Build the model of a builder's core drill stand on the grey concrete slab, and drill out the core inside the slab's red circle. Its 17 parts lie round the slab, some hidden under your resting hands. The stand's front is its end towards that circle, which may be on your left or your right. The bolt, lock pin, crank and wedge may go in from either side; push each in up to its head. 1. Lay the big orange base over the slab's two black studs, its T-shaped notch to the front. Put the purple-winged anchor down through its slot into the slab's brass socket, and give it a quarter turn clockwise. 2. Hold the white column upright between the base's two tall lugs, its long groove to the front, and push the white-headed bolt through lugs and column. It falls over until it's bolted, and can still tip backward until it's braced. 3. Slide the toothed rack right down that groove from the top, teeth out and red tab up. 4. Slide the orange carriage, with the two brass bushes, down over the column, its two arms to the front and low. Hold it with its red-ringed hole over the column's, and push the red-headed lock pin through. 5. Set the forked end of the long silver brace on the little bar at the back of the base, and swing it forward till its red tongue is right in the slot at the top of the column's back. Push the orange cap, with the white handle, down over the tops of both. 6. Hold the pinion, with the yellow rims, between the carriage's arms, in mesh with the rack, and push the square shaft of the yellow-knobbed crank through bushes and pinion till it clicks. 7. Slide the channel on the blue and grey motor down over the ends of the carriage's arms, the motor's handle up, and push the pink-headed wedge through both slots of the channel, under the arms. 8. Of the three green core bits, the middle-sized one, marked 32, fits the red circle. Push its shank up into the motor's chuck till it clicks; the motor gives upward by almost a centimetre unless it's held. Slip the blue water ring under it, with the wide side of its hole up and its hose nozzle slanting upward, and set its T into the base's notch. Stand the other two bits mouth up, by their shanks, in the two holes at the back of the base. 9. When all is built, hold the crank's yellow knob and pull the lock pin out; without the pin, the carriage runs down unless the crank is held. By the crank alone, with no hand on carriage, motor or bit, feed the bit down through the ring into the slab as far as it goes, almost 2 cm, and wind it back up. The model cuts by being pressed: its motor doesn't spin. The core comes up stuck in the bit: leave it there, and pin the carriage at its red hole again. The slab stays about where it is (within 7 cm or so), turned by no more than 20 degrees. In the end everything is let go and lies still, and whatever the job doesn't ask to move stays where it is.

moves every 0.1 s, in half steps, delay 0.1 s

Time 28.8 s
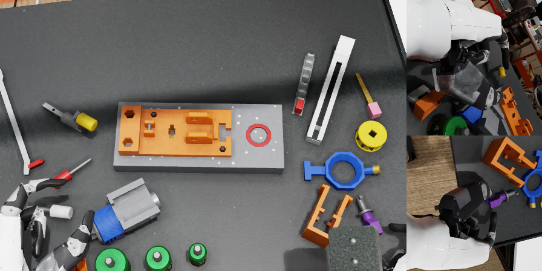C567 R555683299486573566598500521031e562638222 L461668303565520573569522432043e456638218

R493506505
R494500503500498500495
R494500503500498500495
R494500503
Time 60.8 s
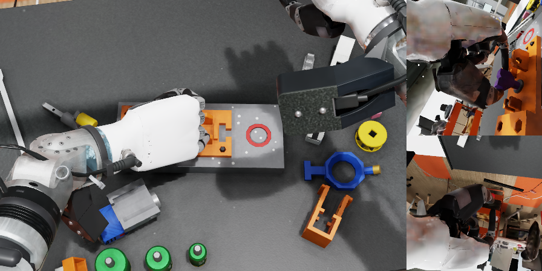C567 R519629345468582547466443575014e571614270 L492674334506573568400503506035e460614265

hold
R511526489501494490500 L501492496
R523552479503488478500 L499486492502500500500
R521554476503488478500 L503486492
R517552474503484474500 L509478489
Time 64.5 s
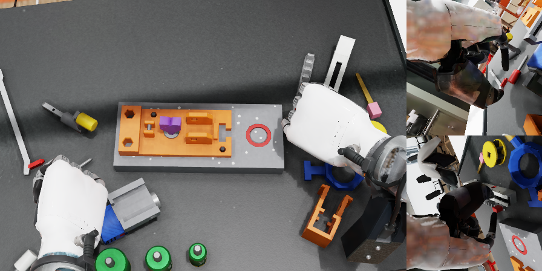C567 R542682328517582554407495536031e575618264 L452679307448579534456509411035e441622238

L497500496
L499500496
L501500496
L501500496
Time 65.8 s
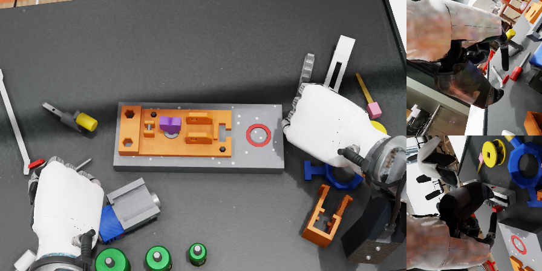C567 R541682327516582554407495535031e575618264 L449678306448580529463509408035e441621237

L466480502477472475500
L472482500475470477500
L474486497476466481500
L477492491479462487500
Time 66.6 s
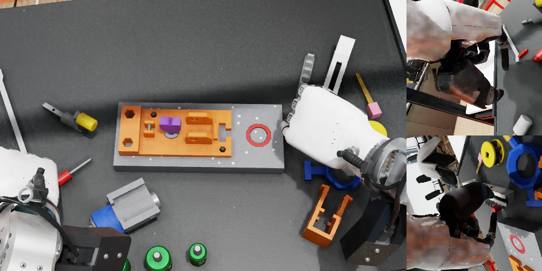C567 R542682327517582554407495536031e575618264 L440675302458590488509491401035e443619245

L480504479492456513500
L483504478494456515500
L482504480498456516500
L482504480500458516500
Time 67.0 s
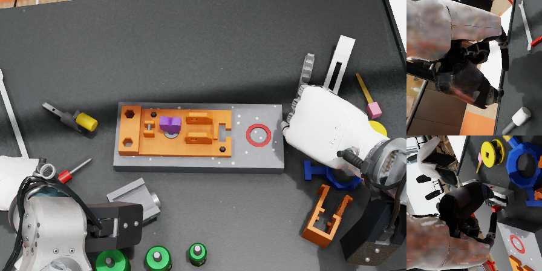C567 R542682327517582554407495536031e575618264 L439676298457587475532489406035e447622250

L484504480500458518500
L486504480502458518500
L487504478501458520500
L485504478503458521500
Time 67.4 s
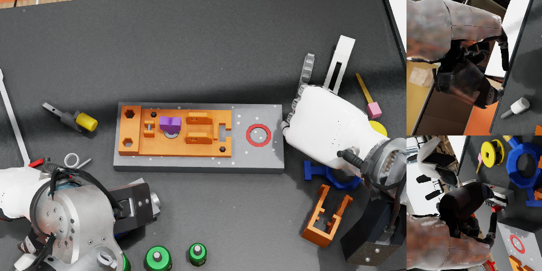C567 R542682327517582554407495536031e575618264 L438677293459584464556492417035e455624254

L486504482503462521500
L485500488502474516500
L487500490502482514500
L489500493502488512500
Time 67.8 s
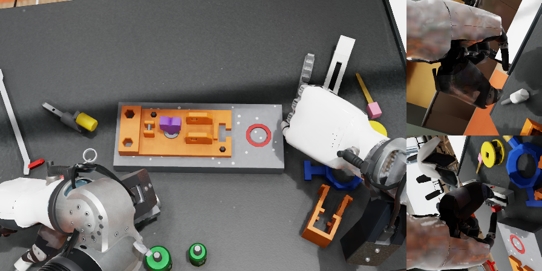C567 R542682327517582554407495536031e575618264 L438678289461582457571497429035e461626257

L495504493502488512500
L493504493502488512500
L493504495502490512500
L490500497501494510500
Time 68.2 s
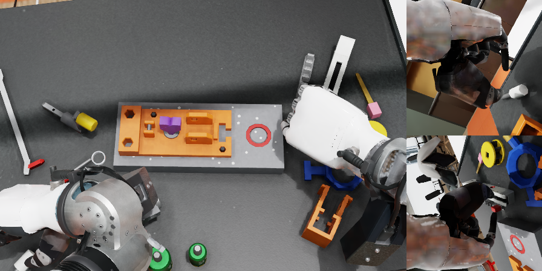C567 R542682327517582554407495536031e576618264 L439680287461581456576501435035e465627258

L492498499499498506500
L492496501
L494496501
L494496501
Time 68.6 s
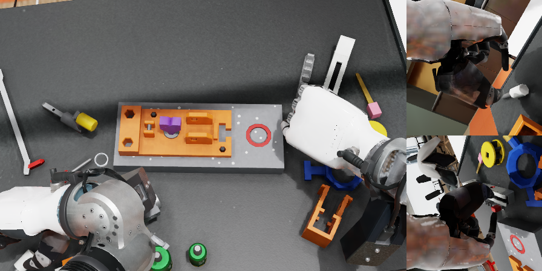C567 R542682327517582554407495536032e576618264 L438680287461581456577502436035e466628258

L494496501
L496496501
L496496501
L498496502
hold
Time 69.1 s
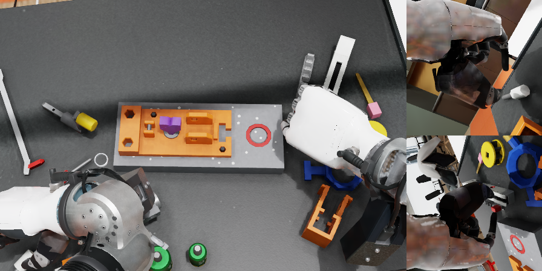C567 R542682327517582554407495536032e576618264 L438680287460580455577503436035e466628258

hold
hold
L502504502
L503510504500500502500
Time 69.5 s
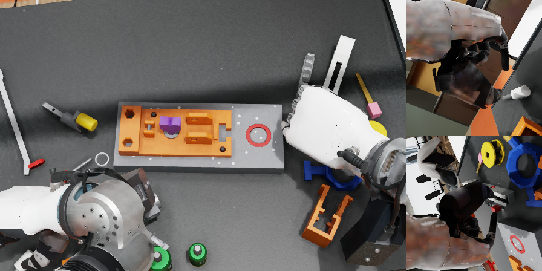C567 R542682327517582554407495536032e576618264 L438679287459580456576503435035e467628258

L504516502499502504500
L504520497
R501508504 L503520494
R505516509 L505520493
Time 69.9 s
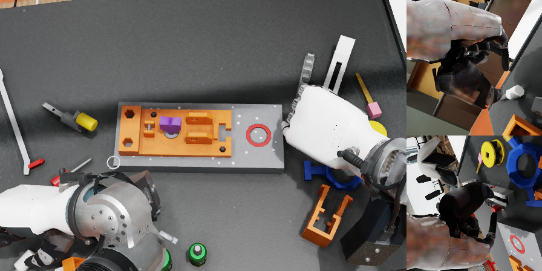C567 R541683327516582554407495536032e575619264 L439681288456579457575505434035e471629258

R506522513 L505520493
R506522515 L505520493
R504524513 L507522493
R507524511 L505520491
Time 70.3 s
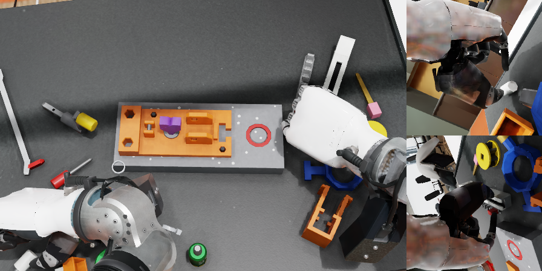C567 R542687329516582554407495536032e572620265 L439684288456579457575505434035e475630258

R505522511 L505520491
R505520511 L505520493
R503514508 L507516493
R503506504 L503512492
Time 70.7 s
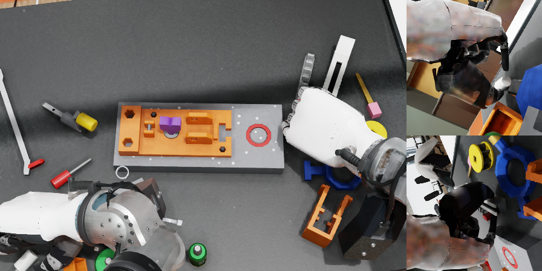C567 R543690331517583554407495536032e569622266 L440687287457579456575505435035e478631257

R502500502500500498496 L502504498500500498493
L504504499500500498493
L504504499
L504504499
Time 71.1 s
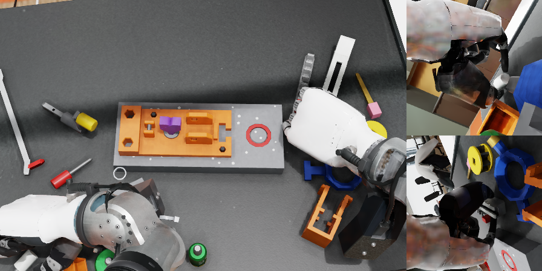C567 R543690331517582554407495537032e569622267 L440687287458579456576504435030e478631258

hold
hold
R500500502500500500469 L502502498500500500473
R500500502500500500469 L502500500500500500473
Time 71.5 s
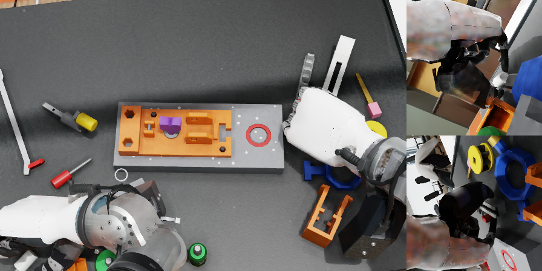C567 R543690331517582554407496536022e568622267 L440688286458579456576504435015e478631257

R500500500500500500483 L500500500500500500490
R498500500500500500483 L498500500500500500490
R498500500500500500483 L500500500500500500490
R498482500 L500482500
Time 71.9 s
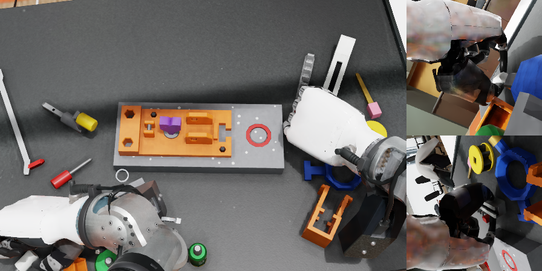C567 R544690331518582554407496536022e570621267 L440687286459579456576504436015e476630257

R498464500 L500464500
R496450499 L501450506
R492448499 L511450507500506502490e457488503
R492464499 L509468505e478494499
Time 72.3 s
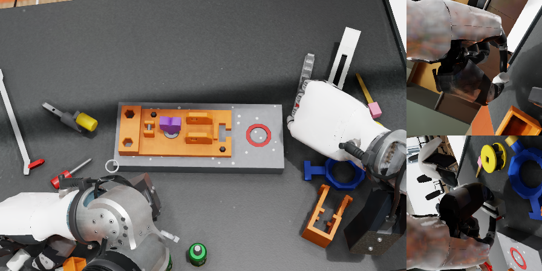C567 R544683331519582554407498536022e572619266 L440680286458579455577504436015e470630258

R492482499 L503482504
R494492501 L502496500
R499494504
R499494504
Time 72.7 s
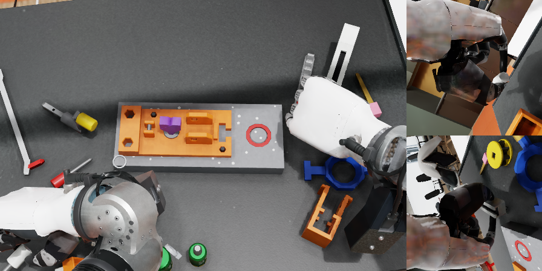C567 R543682331518582554406498535022e574617266 L440679286457579455576504435015e469629258

R501494504
R502496502
hold
hold
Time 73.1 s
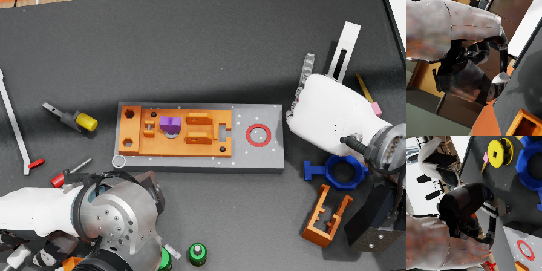C567 R543682331518582554407496536022e574617266 L440679286457579455576504435015e470628258

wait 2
R494482499492508513490 L499486510486494498491
R488464498485516524490 L498472518470486496491
R482452496480522532490 L500474516463496493491
R472446496478524533490 L501486504461510491491
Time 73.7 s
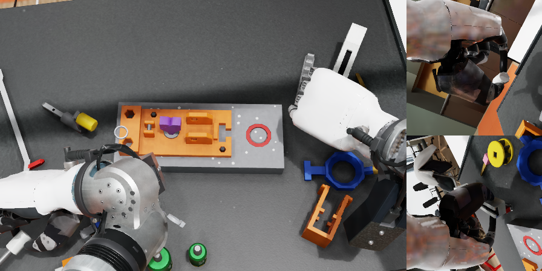C567 R542678330514587547411490544022e575616266 L442674291460574446578496437015e472626261

R466442500479524536490 L503490506469530490491
R466444498479524536490 L518488514475538487491
R466442500479524538490 L520486519479544487491
R466442500479524538490 L528490518480546485491
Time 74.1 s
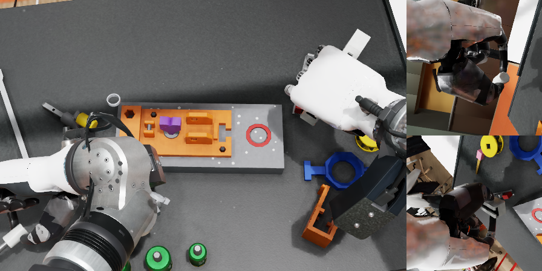C567 R536669329502594534422480559022e576614266 L441672293455568443565481426015e468623263

R466446500479524536490 L526492515482546484491
R464444501481526536490 L527494513484544480491
R463444503481526538490 L529494514487544478491
R462446501479526538490 L532494514489544476491
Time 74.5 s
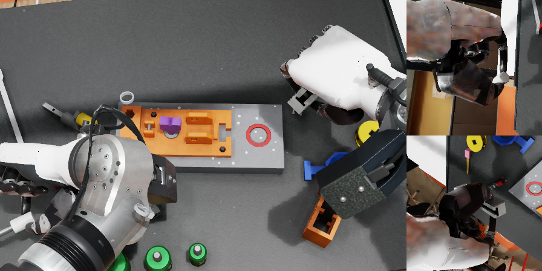C567 R530660329487597522437475573022e576614266 L444670297446567450542470414015e461621261

R462448499479526538490 L534494516491542475491
R462448499479526538490 L534492516493542475491e464474495
R460448499481524538490 L534492516495542473491e465472493
R460450499481524538490 L534494514495542475491
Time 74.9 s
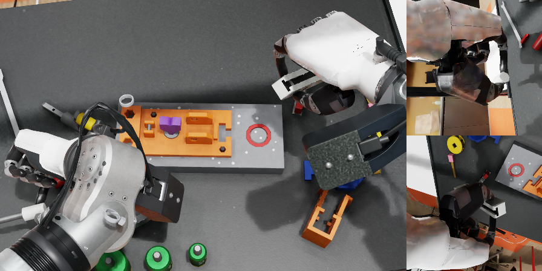C567 R523651328470594513455474585022e575616266 L447669301443572461516463409015e454618259

R460450499481524538490 L541498513495544473491
R458450499481524538490 L540494515497542473491
R456452498481522538490 L538488519502540472491
R454452498481522538490 L540488521504542470491
